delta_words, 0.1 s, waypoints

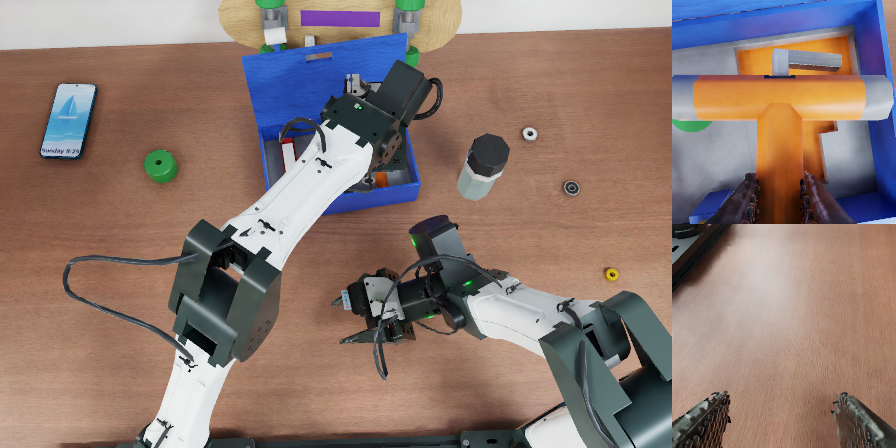R 2 819 169, -89 42 -18, -21 -2 98, 49. L 40 775 426, 2 91 41, 100 -2 2, 20. Camera 891, -1 93 37, 100 1 0

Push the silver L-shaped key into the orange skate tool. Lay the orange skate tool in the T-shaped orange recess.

R down 1 tipaway 0 open 1 L right 15 down 6 away 16 tipaway 4 ccw 9 close 20
